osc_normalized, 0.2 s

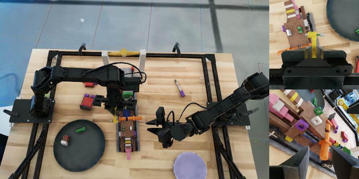R -92 -82 136, 17 87 -47, 71 23 67, 28. L -45 70 164, -41 -2 -91, 14 99 -9, 9. Camera -307 -1 1037, 40 -1 -92, 1 -100 2

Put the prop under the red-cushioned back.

[0.000, 0.000, 0.000, 0.000, 0.000, 0.000, 0.28, -0.022, -0.049, -0.019, 0.017, 0.028, 0.045, 1.00]
